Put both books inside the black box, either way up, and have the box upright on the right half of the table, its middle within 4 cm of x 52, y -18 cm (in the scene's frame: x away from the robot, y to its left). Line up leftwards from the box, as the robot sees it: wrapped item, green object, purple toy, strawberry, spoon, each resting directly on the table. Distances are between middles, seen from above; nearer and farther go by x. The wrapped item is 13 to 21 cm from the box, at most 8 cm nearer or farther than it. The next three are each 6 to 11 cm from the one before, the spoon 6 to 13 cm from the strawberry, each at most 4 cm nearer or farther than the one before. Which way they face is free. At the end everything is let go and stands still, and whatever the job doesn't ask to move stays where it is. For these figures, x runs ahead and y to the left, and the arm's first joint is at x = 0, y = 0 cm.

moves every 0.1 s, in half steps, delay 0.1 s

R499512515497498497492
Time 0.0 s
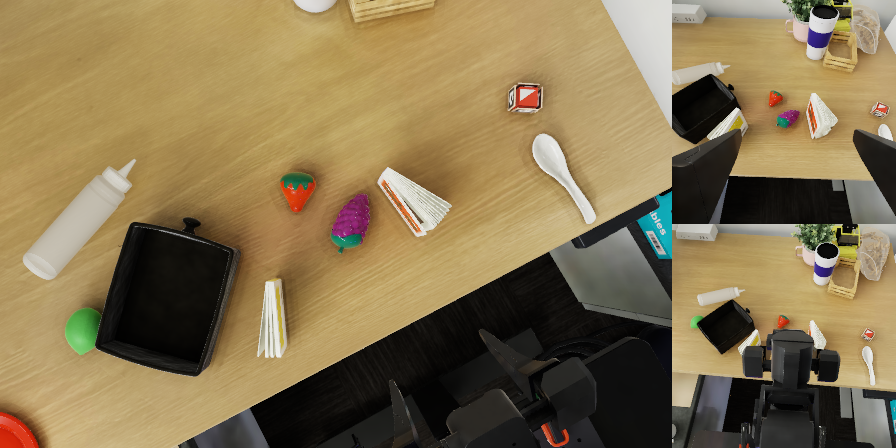C587 R521640228463564567587500549087

R500524532496494493493
R504542556493490492500
R503558573492486490500
R509572583490482491500
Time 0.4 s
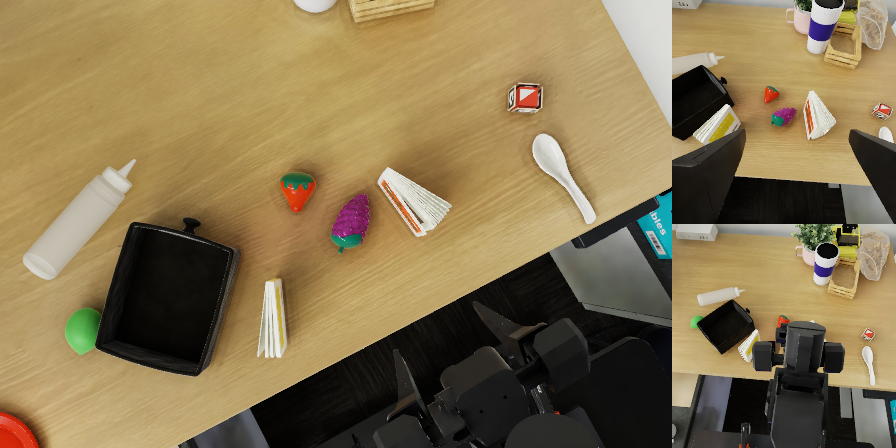C587 R522647236463568563585498552080

R518580585489482491500
R526586582489484493500
R526588578492484496500
R522582566493486498500
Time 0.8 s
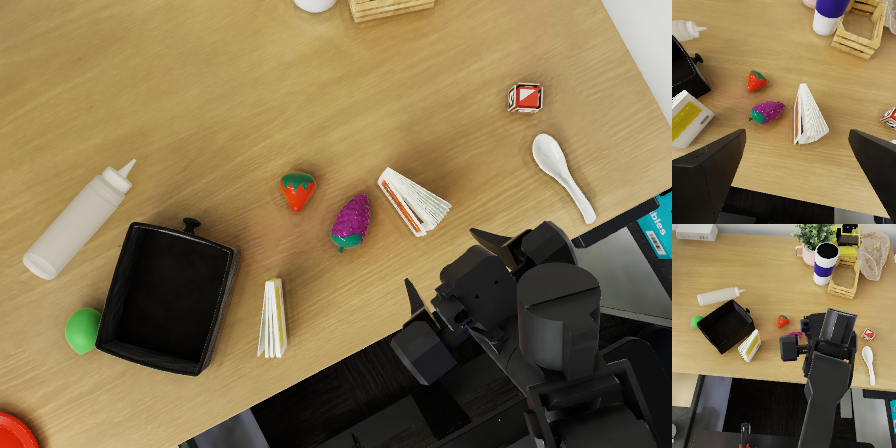C587 R526664252460575553578498562080

R519576557496488499500
R506558538498494501500
R494546527
R492522513
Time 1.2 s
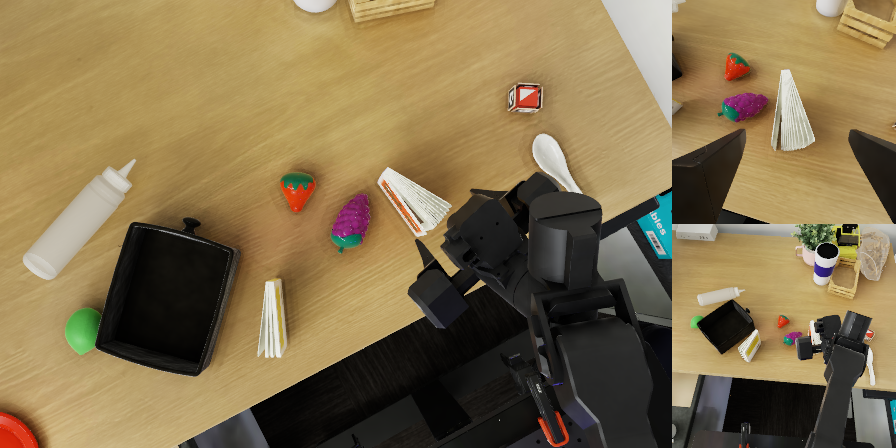C587 R529679262457577548574500567080

R497506505
hold
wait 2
R494512506
R486524513
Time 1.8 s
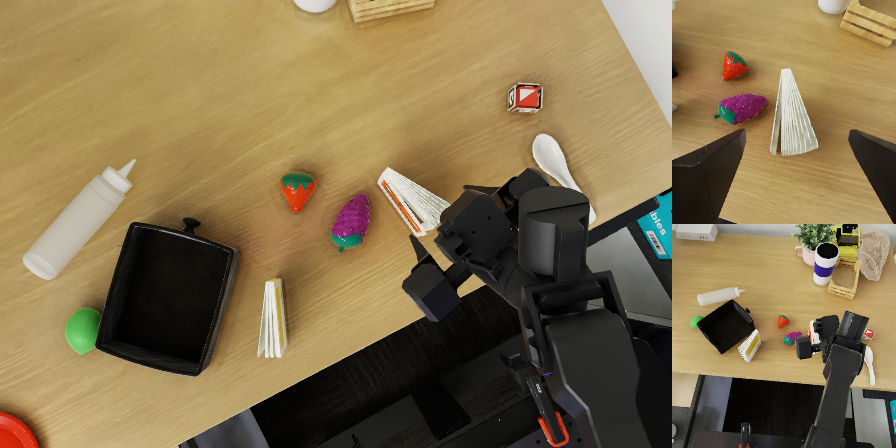C587 R528681263457577548574500567080

R477540520
R474548522
R479542518
R484534514
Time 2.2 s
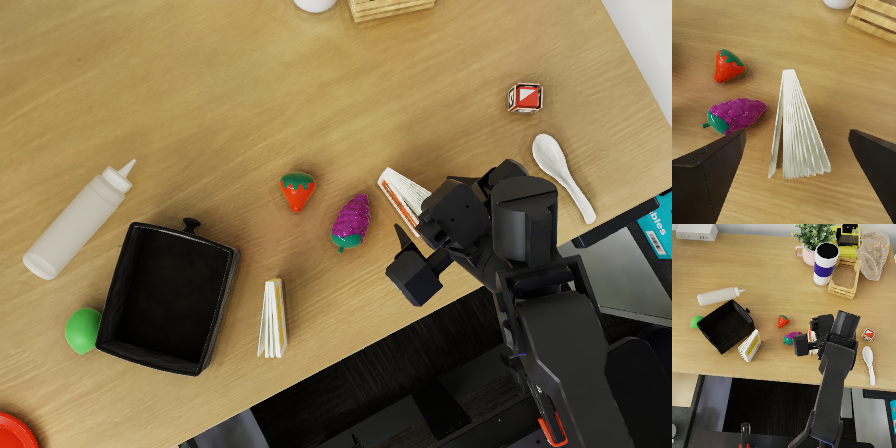C587 R524689267457577548574500567080

R491522511
R492518509
R496508506
R498504501
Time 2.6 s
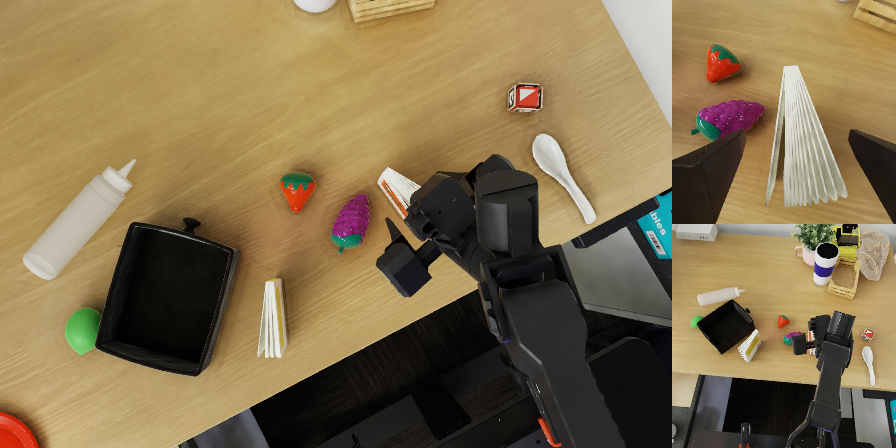C587 R522693269457577548574500567080

hold
hold
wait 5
R500500500500500500460
R498500501500500500460
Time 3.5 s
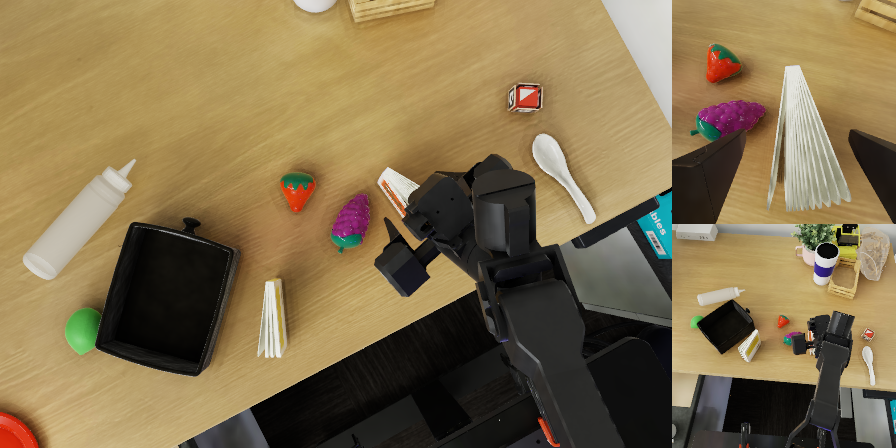C587 R522693269457577548574500567073

R500500500500500500460
R501498502500500500460
R500500500500500500465
R500498500500500500466
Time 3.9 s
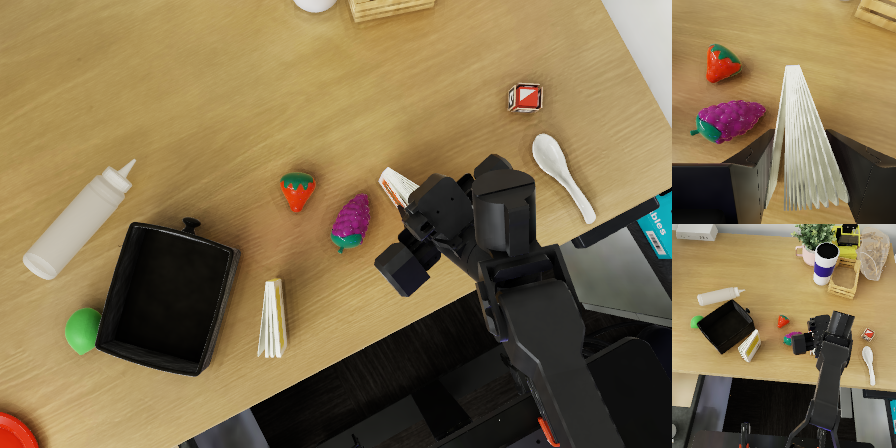C587 R522693269457577547574500567035

R500500500500500500466
R500498500500500500466
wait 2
R498480501
R496462501
R479436505500496500490
R459416510502494499490
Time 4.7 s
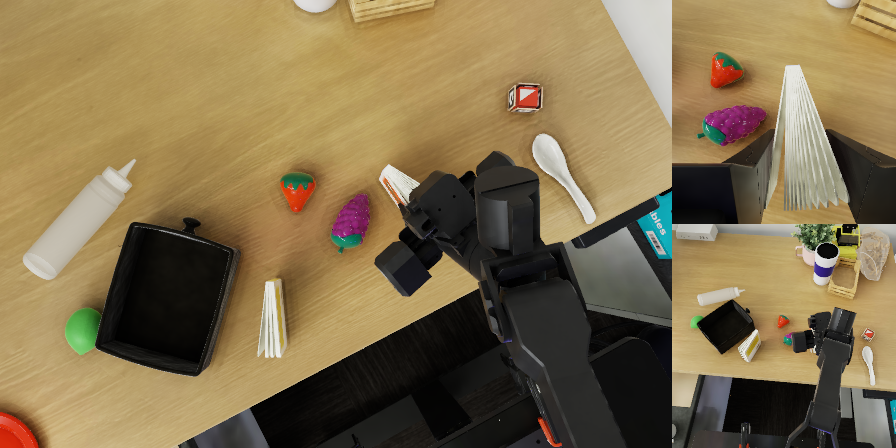C587 R521688269457577547574500567035

R435406507503490501490
R420408502503488501490
R406420492503486501490
R398430486503484503490
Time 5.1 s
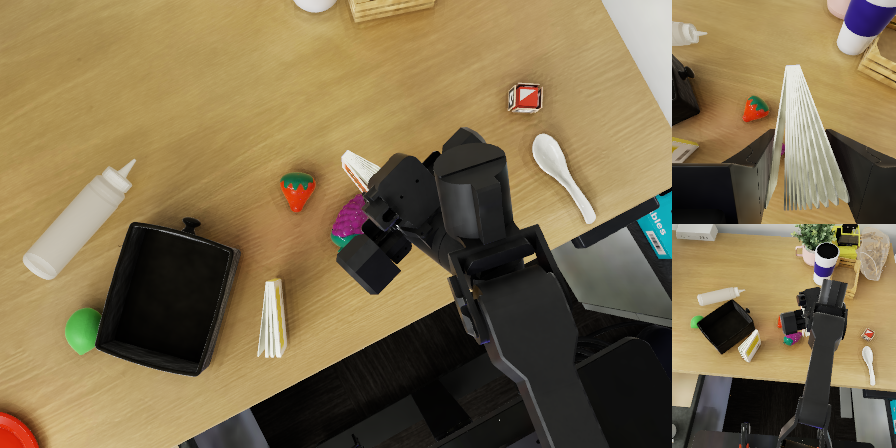C587 R507671270453576545569499573035

R389452478503484503490
R385470471503484503490
R383484466503484503490
R382496462503482503490
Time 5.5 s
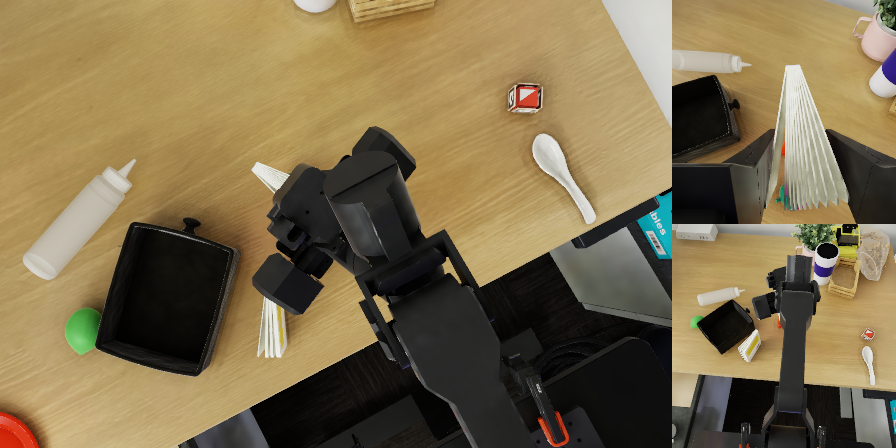C587 R485662266447574542560498580035

R386510456503482501490
R389516453503484501490
R394532449500484500490
R401544445498486501490
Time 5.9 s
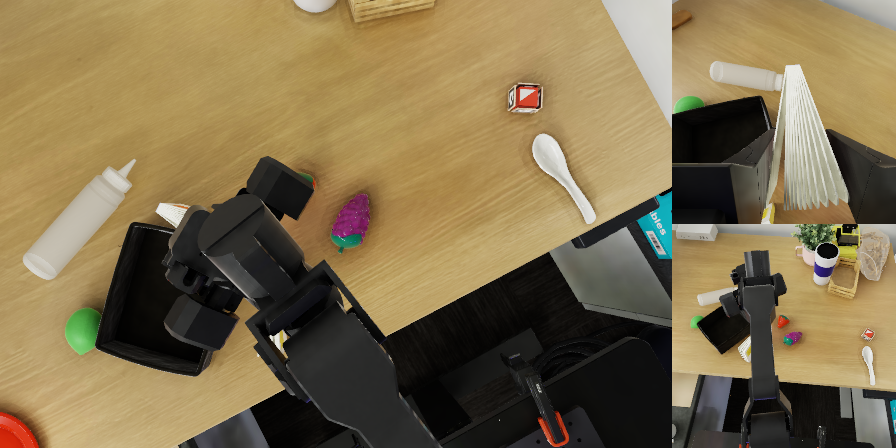C587 R461664256441573536550498587035

R426570457495488497490
R447590469493492492490
R475592487493496492490
R492584496494500496490
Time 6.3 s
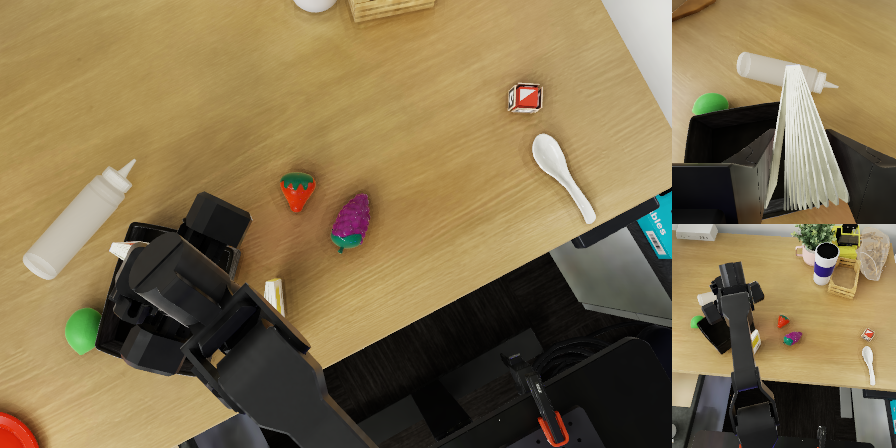C587 R448679248441575529543500590035

R497562499
R500546500
R500530500
R502522499
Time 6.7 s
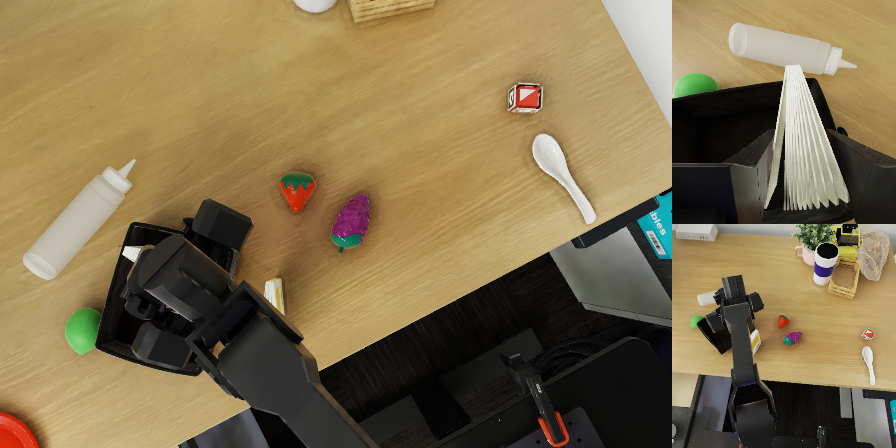C587 R447690248442577528543500590035

R501512497
R502506499
hold
hold
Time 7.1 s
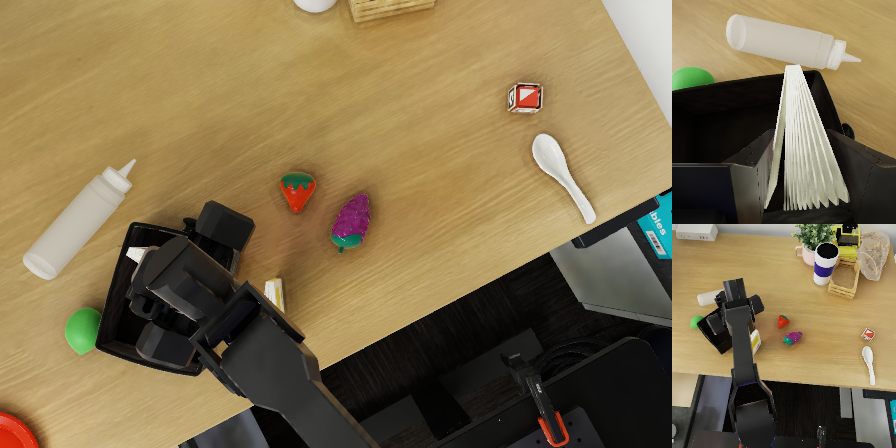C587 R448693248442577528543500590035

R500498500499498498535
R501498502499500498535
R500498500500500500533
R499502498500500500512
R507482496
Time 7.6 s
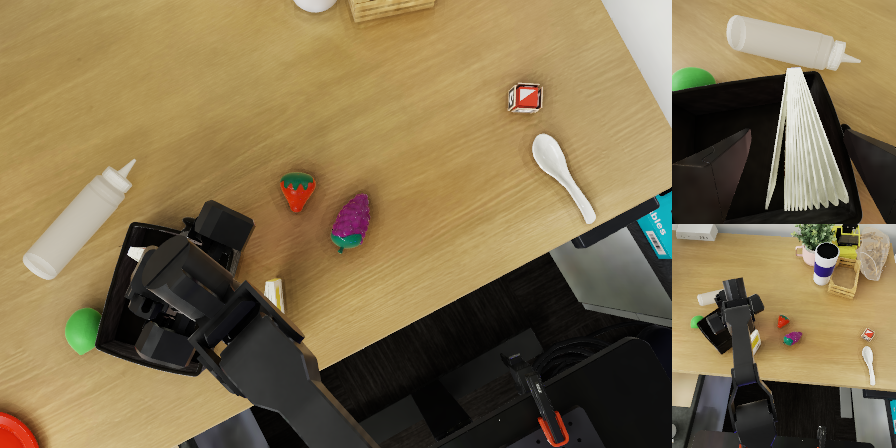C587 R448692248442577527543500590071

R511460496
R535438480497518497500
R558428466494536496500
R588448447494558494500
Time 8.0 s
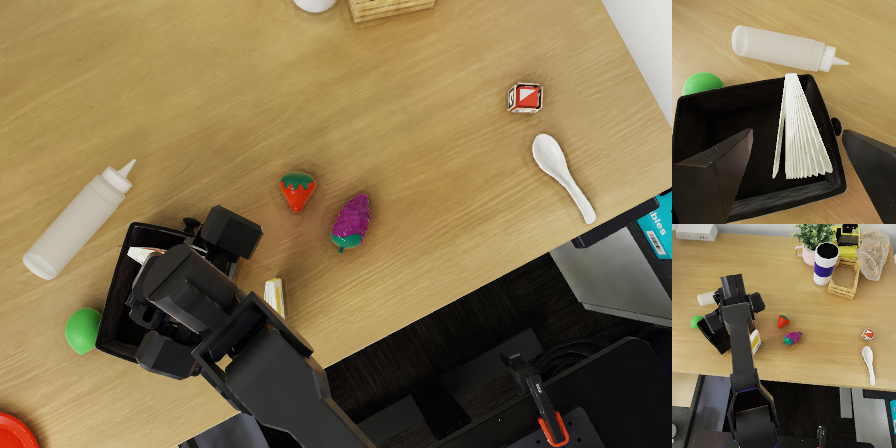C587 R452683245445578531549501587070

R604470439496570495500
R605492441500570500500
R598500448503562503500
R576504462504546505500
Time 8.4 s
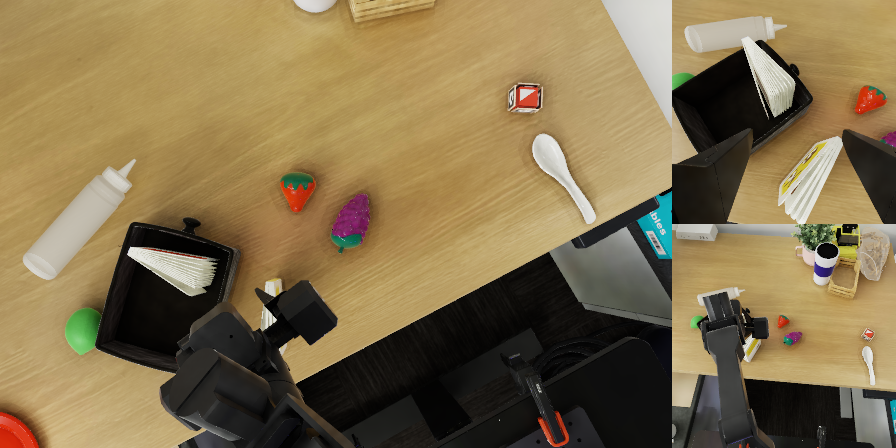C587 R471677234466579551583500556070

R556504473503532503500
R527500487503516501500
R509502495
hold
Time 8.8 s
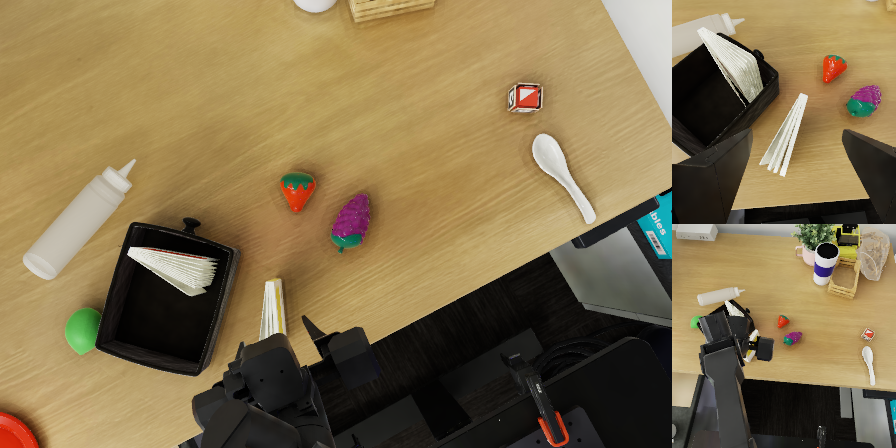C587 R481677229475577558592500539070

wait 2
R497514510
R493526517
R489542525
R487552530
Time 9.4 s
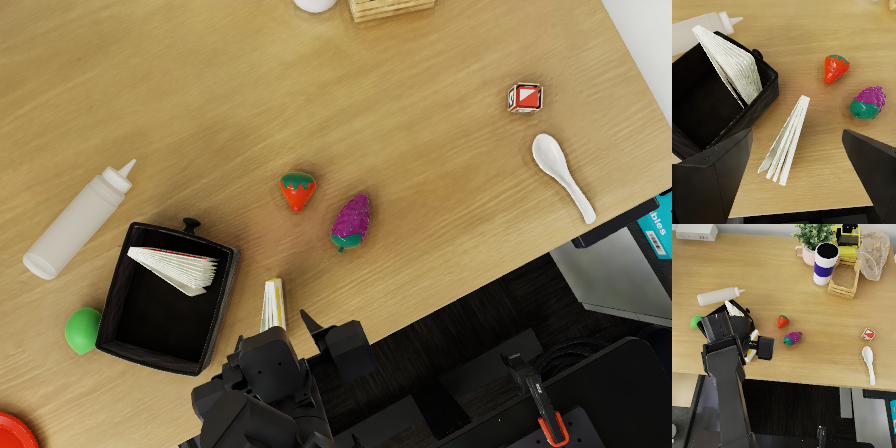C587 R480680232475577559592500539070

R487546525
R490536520
R494526513
R494520508
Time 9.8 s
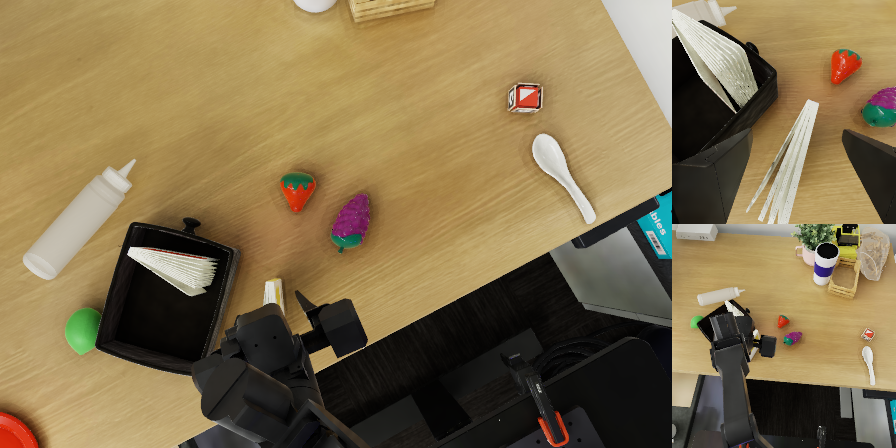C587 R478689236475577559592500539070

R497510505
R499504503
hold
hold
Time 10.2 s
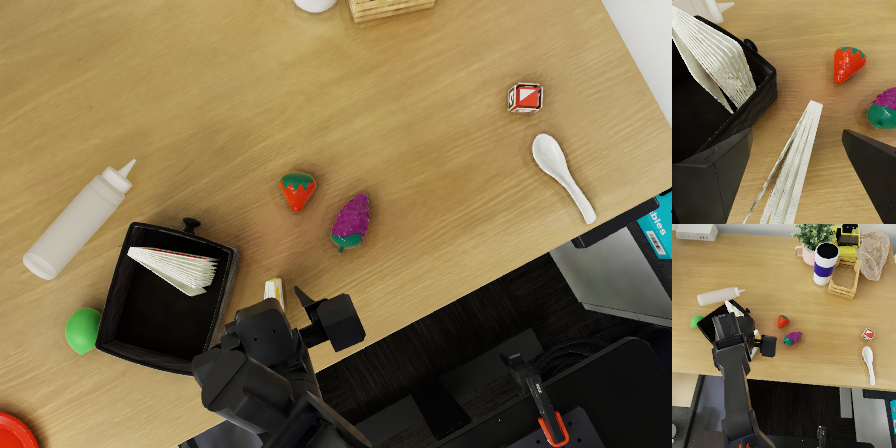C587 R478690237475577559592500539070

R500500500500500500460
R498498501501498502460
R500500500500500500460
R502500499500500500467
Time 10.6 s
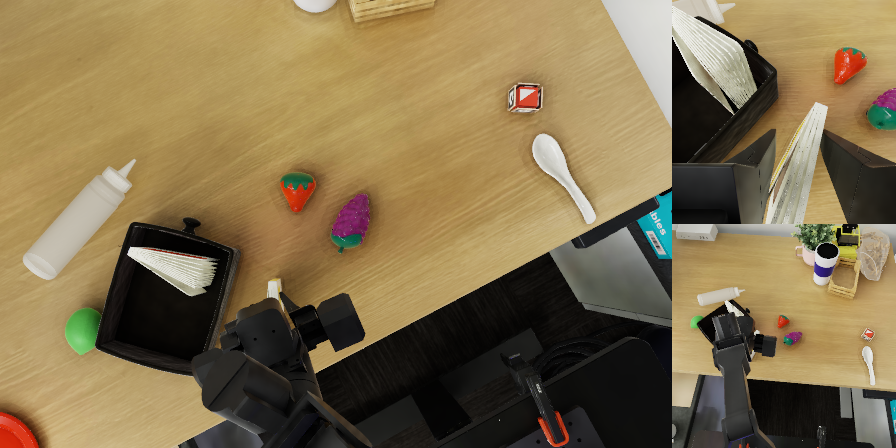C587 R478690237475577559592500539024

R500500500500500500485
R500500500500500500486
R500498500500500500487
R500500500500500500487
hold
R500498500
R498478501
R498460501
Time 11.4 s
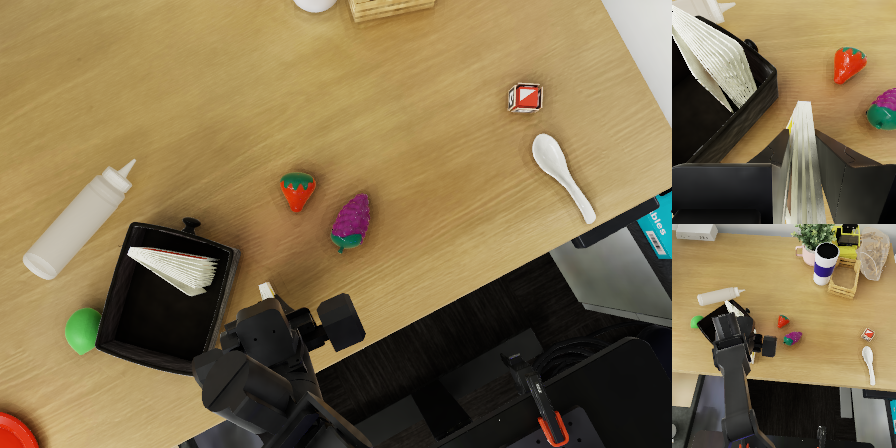C587 R478690237475577558592500540014

R494424502500498500490
R489398504501496502490
R470382506501486502490
R455380505500480500490
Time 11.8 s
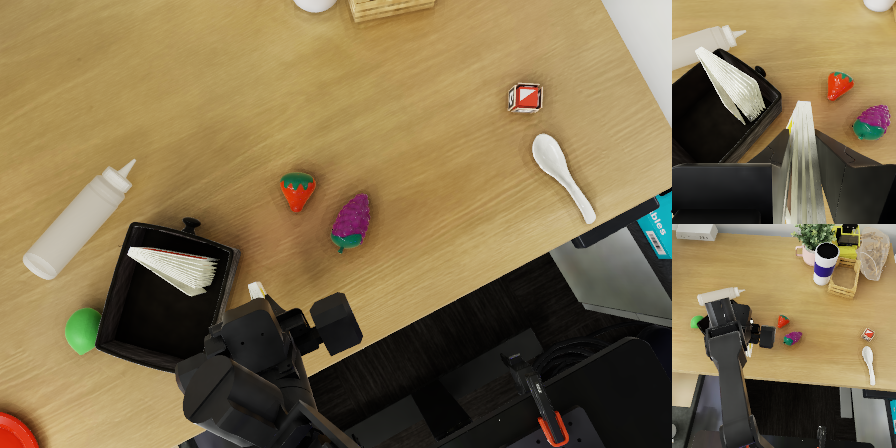C587 R476674238473577558591500541014

R435388501503468501490
R422400495506458504490
R403442493511446507490
R389476489514440510490
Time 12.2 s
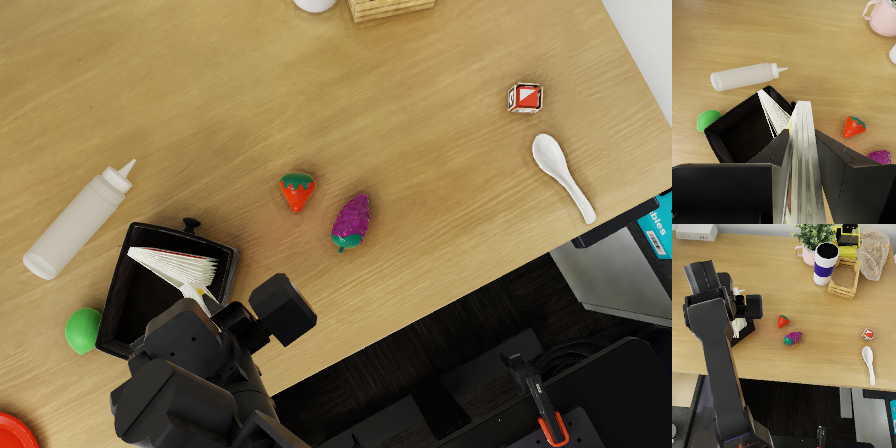C587 R462654238458575551578501562014

R395532489510444505490
R405570488506448500490
R434600491500464494490
R458616493494476489490
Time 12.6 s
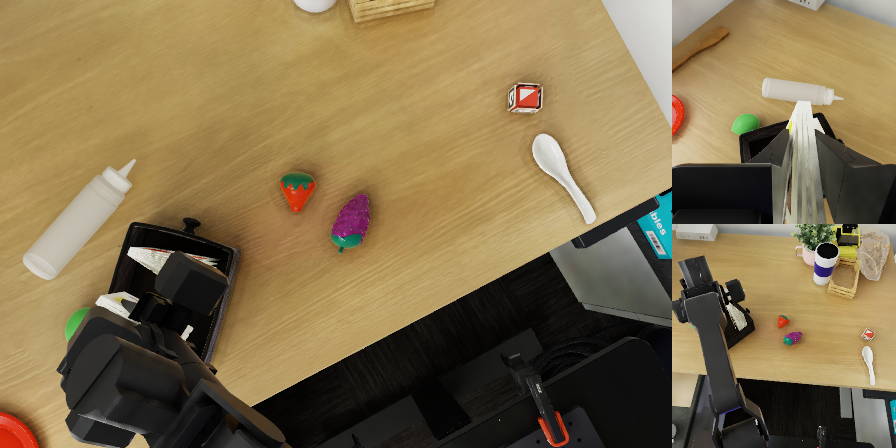C587 R442663236440572535550499587014

R480606496494488489490
R492594501496496493490
R498568501
R500546500
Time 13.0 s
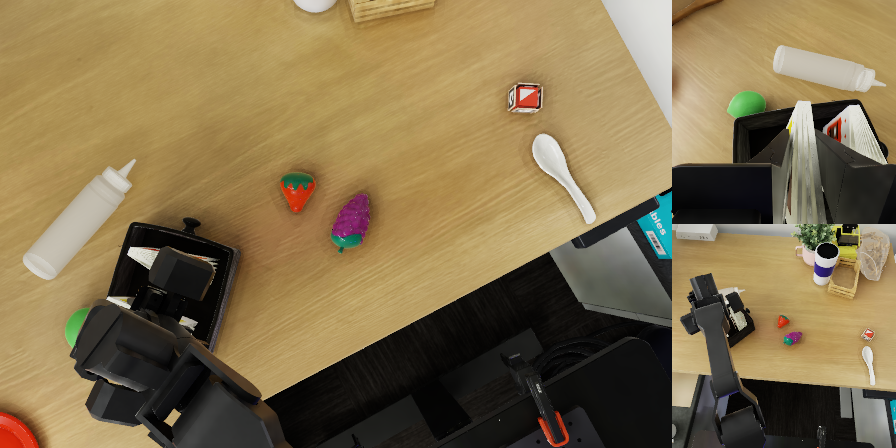C587 R438683235442577527543500590014

R502530499
R502522499
R500508500
hold
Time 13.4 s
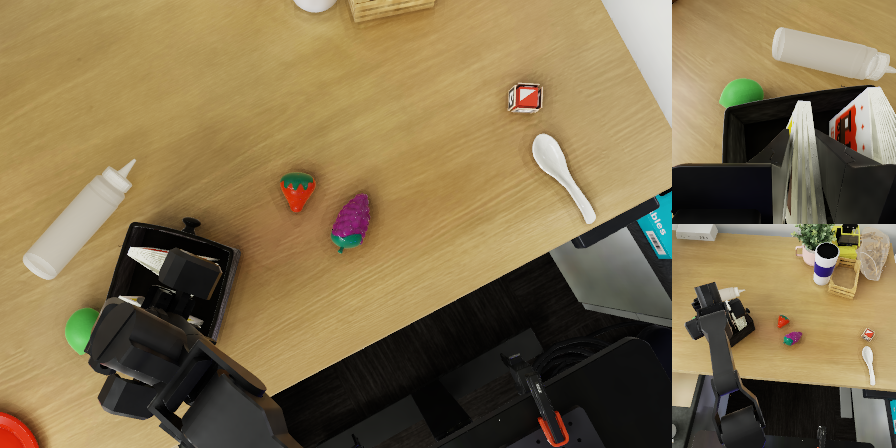C587 R439689234442577527543500590014

hold
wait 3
R500498500499500498538
R503500501499500498538
R503500501500500500533
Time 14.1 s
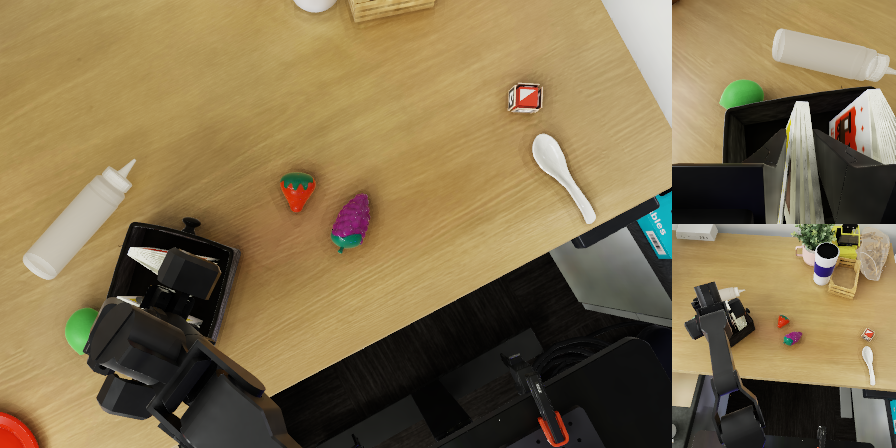C587 R438689234442577527543500590029

R502502499500500500511
R513486496
R523470492
R545448502493514498500
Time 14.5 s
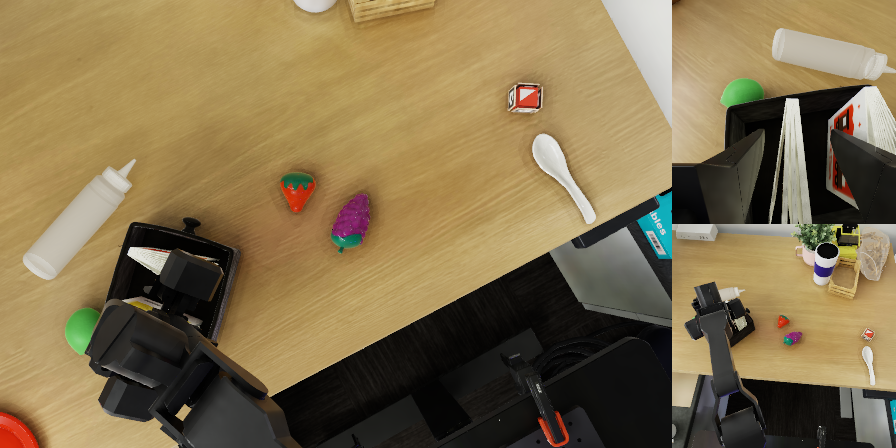C587 R440687234442577528543500590051

R558432516487528498500
R579440539476548498500
R590456554472562497500
R598498558466570494500
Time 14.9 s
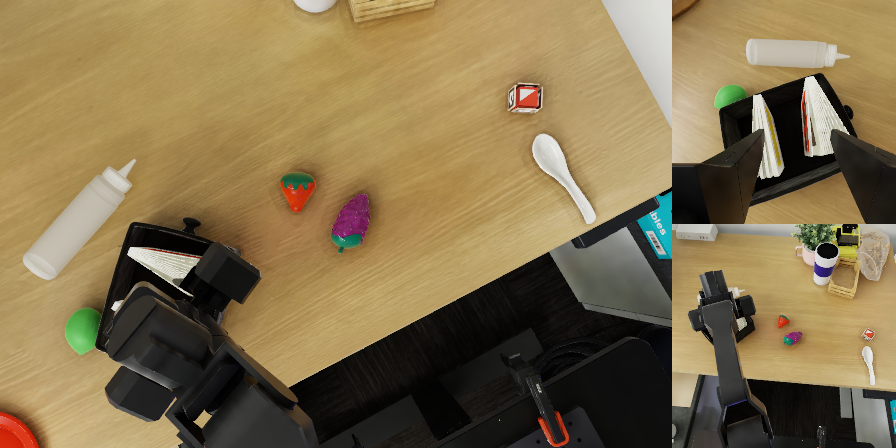C587 R452675239450581532563509577051

R598528553468572494500
R601554550470574493500
R604564545472574493500
R608562537475576494500
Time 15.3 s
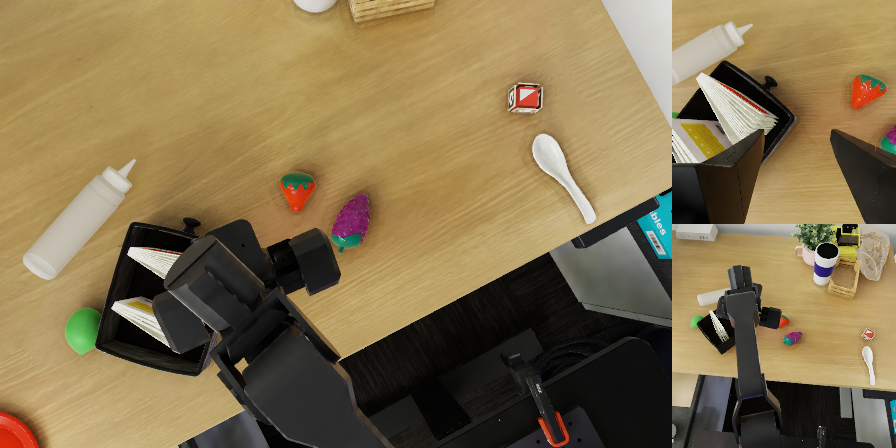C587 R472681250472589535593517533051

R610558532477578493500
R601542525481570494500
R591530518483564493500
R570518512489548493500
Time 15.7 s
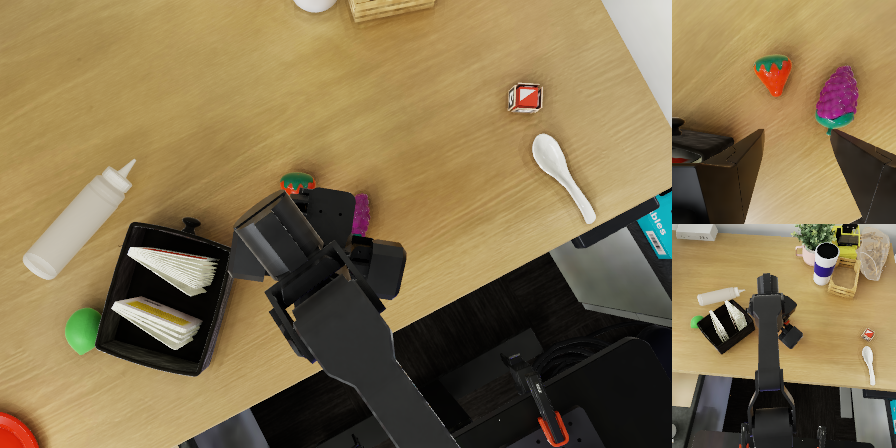C587 R494690256493595530597513481051

R553508507494536496500
R527502504497518499500
R509502501497506499500
hold
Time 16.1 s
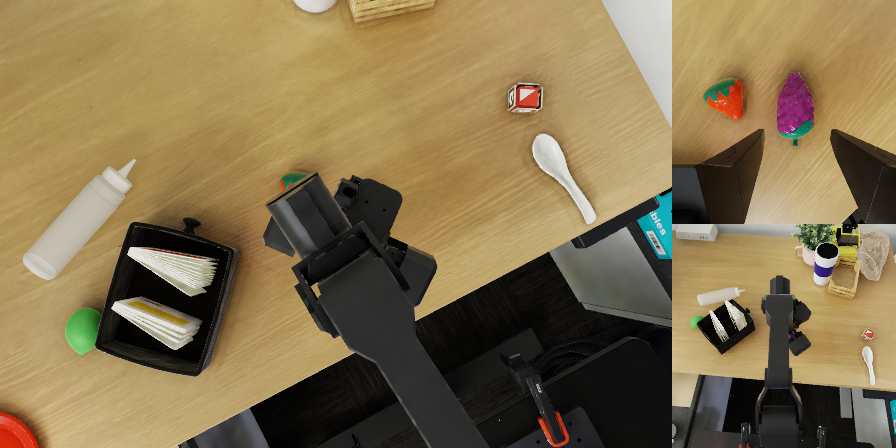C587 R503692258502596527591509460051

hold
hold
hold
R499520503500500500520
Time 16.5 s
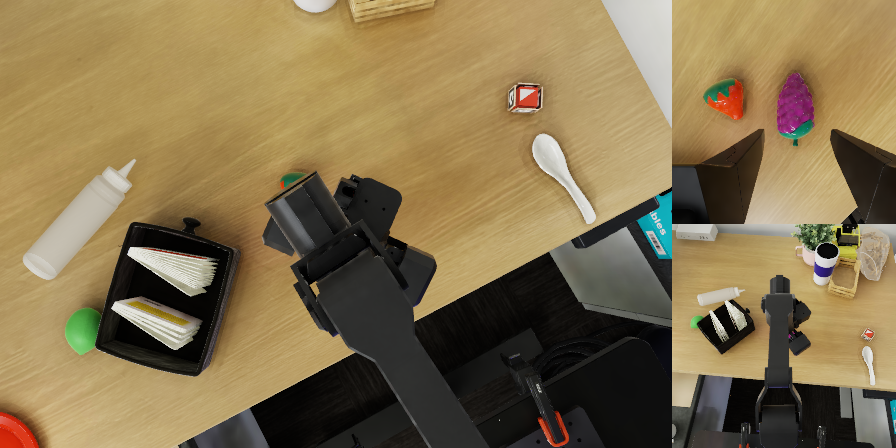C587 R503692258503596527591509460051

R501536508500500500520
R500556513500500500510
R501566516
R503558514
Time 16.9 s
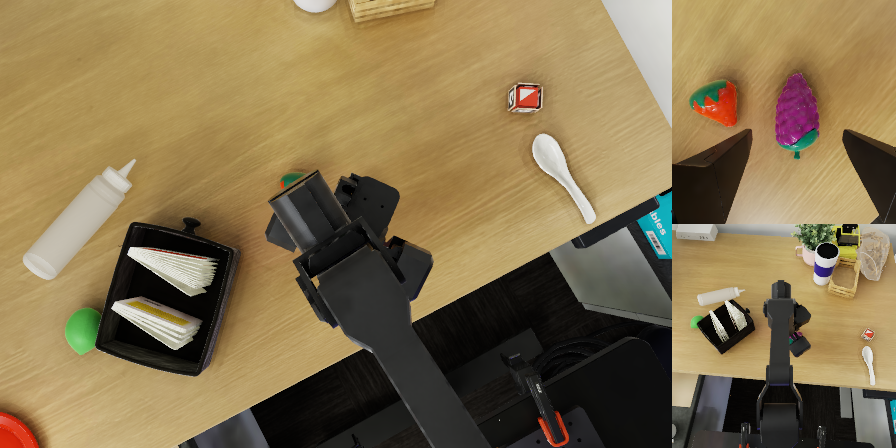C587 R503700260503596527591509460070

R503546509
R500528506
R499522504
R499510503
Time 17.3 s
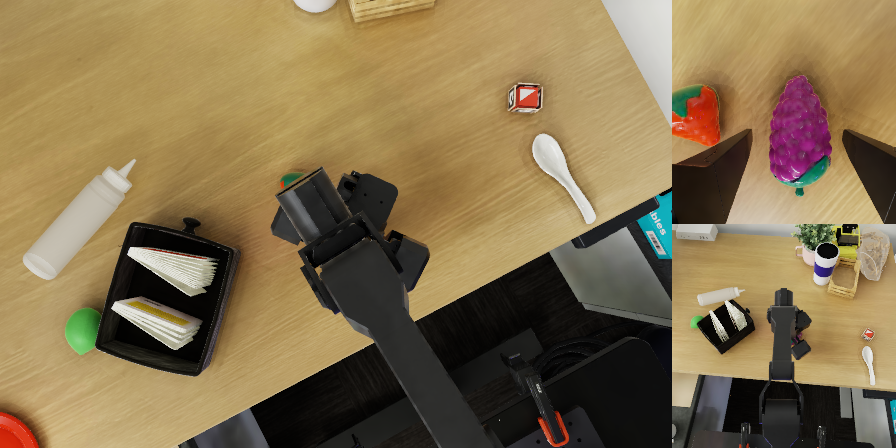C587 R503708261503596527591509460070

R501504502
hold
hold
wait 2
R500500500500500500460
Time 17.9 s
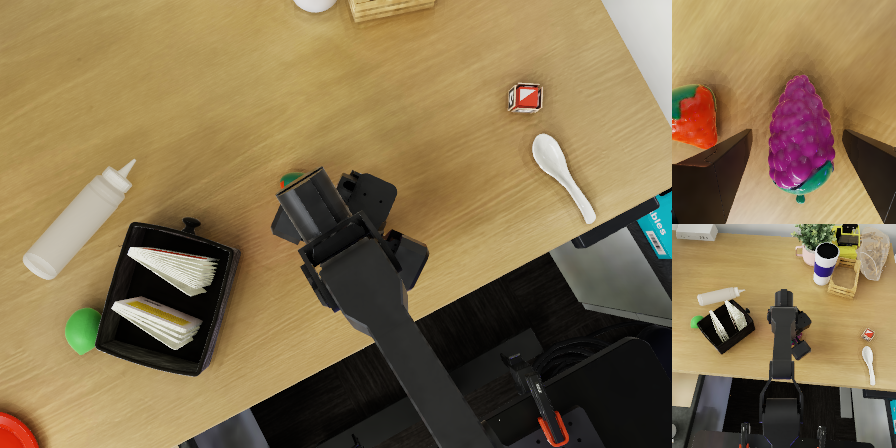C587 R503709261503596527591509460070

R500500500500500500460
R500500500500500500460
R500498500500500500460
R500500500500500500460
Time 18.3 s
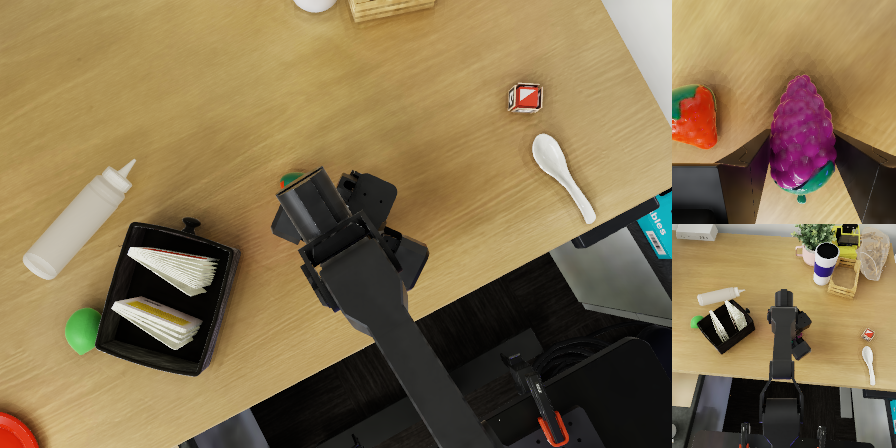C587 R503709261503596527591509460040

R500498500500500500460
R497480499
R495462497500496500490
R472460480500478500490
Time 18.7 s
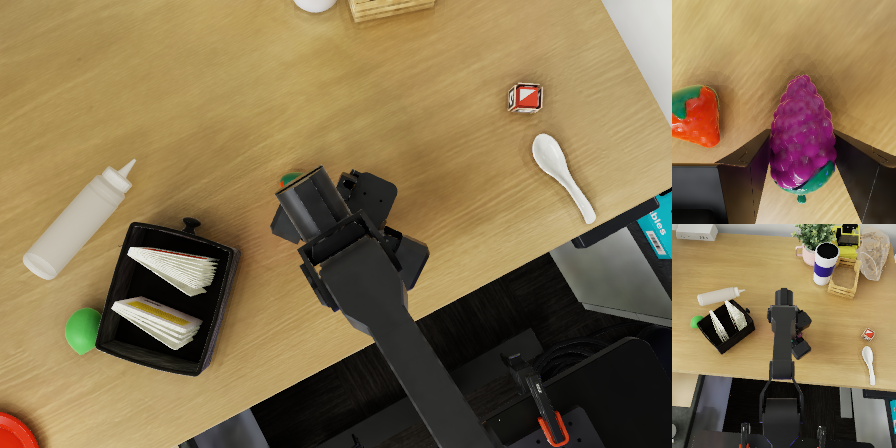C587 R503707262503596527591508460040

R451466462498462501490
R423480435499440498490
R411490418499426498490
R410500410499420498490
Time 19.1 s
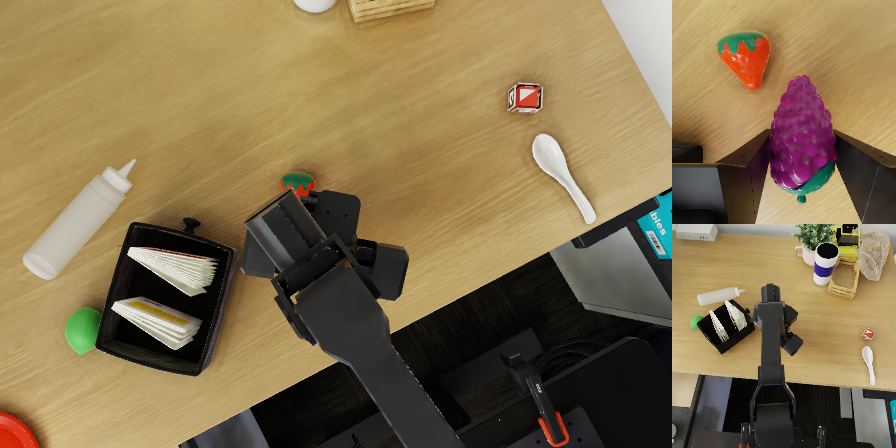C587 R492701253495597525599508490040

R412504407500422500490
R433516419502434499490
R448522433502448499490
R472530461502470499490
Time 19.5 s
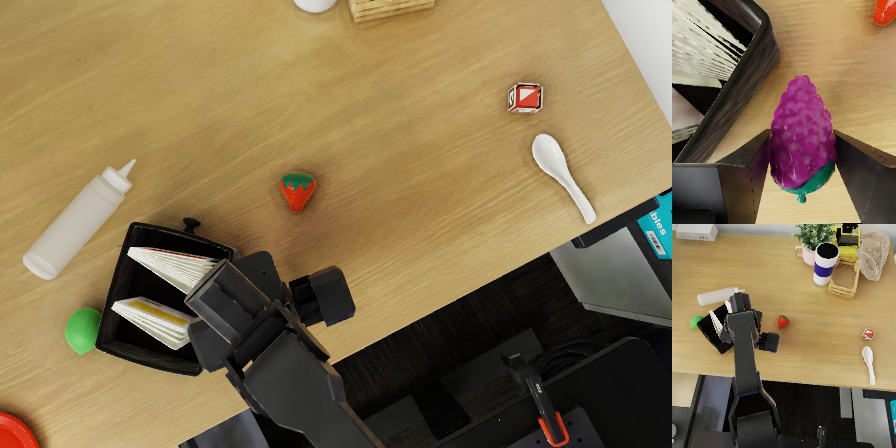C587 R476703235483597520592508539040

R487534481501486502490
R498530494
R499522498
R499512498
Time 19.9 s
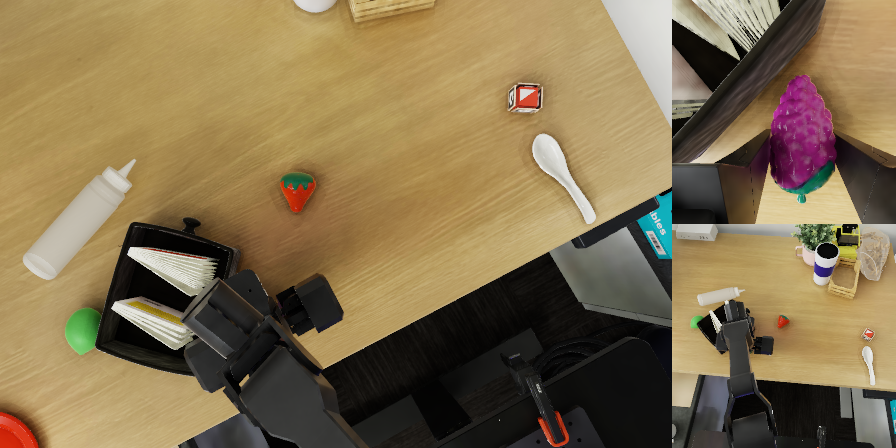C587 R473708232480596518587509548040

R499504498
hold
hold
R502502499499500498524
R502502499499500498524
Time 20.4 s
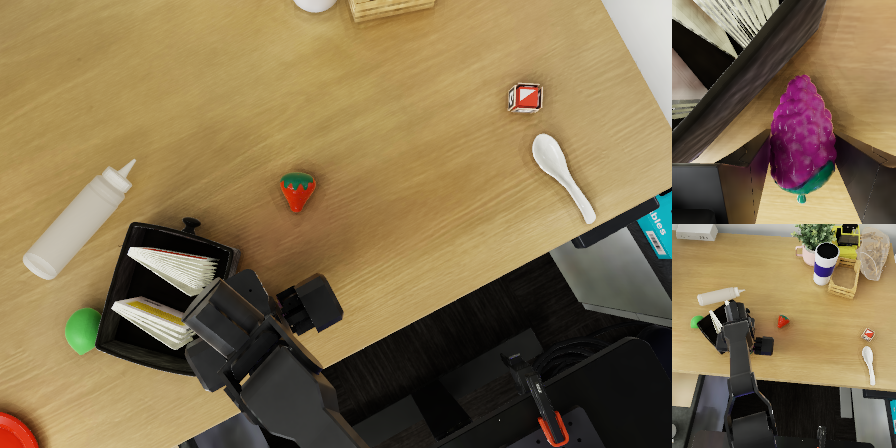C587 R473709232480596518587509548041

R500500500500500500523
R500500500500500500505
R504478499
R507458496
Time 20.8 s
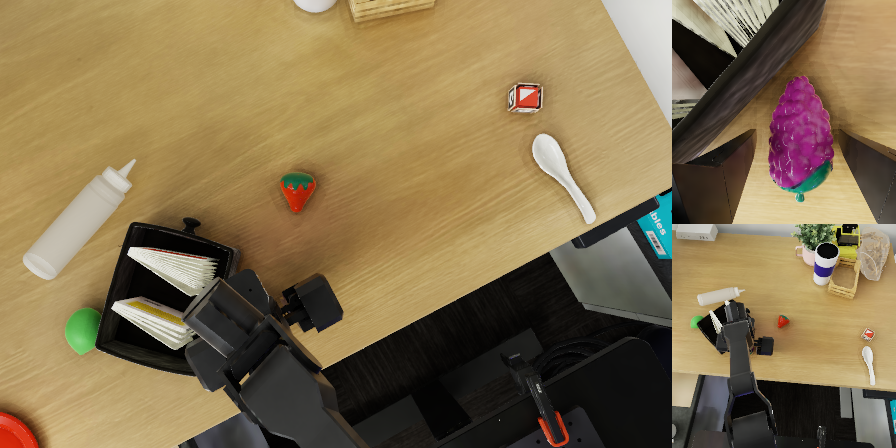C587 R473709231480596518587509548063

R520432521503504501500
R530420545505508503500
R549424576510512503500
R559432592510514505500
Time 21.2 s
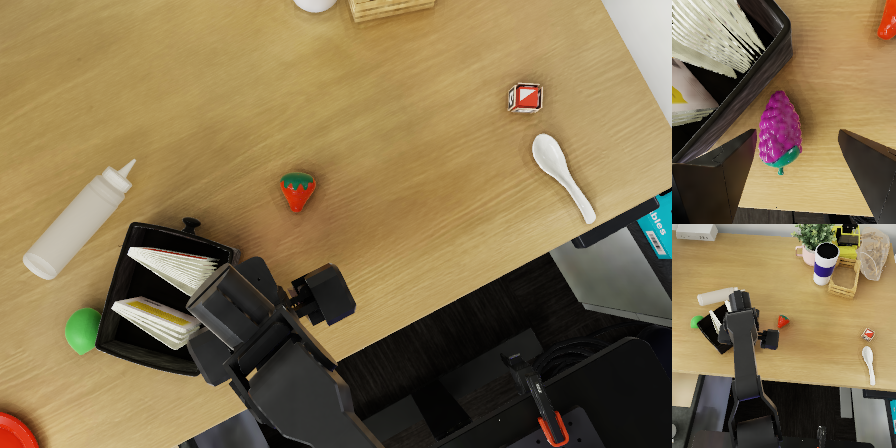C587 R478696237480596521589509545063

R570454601512516504500
R579472602512518504500
R586496600511518502500
R590506598511518502500
